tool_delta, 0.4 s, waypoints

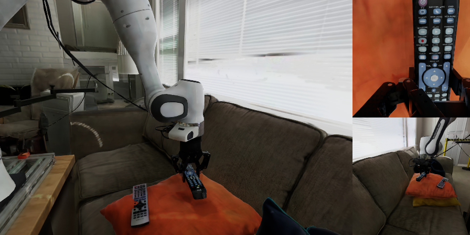R 58 393 592, 3 100 -2, 98 -3 21, 50. Camera 622, 0 27 96, 100 -2 0

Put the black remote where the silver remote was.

R502504512502498502460
